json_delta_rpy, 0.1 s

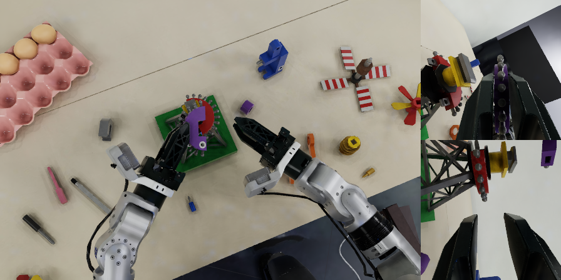R 344 -72 116, 83 56 -2, 8 -7 99, 23. L 350 24 181, 70 -71 10, -37 -24 90, 12. Camera 141 53 829, 26 -9 -96, -33 -94 0

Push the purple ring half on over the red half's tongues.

{"right": {"position": {"x": 7.2, "y": 5.4, "z": 0.6}, "rotation": {"roll": -0.4, "pitch": -0.8, "yaw": 0.1}, "grip": 0.27}, "left": {"position": {"x": 4.9, "y": 7.5, "z": -7.8}, "rotation": {"roll": -1.9, "pitch": 2.7, "yaw": 2.3}, "grip": 0.00}}
